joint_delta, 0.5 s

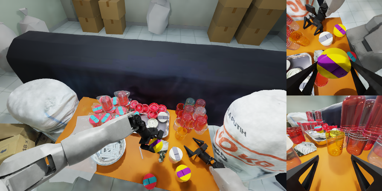R joints 2 -24 17 52 -26 39 36, 505 -263 60, 80 60 -10, 60 -80 0, 89. L joints 40 37 -74 -89 9 14 61, 434 -5 219, -30 -56 -77, -92 37 9, 82. Torso joints -519. Base. Camera 158 60 965, 66 1 -75, 0 -100 0

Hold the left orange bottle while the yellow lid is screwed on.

R433542505402524530514501 L500500500500500500500459 B500500500
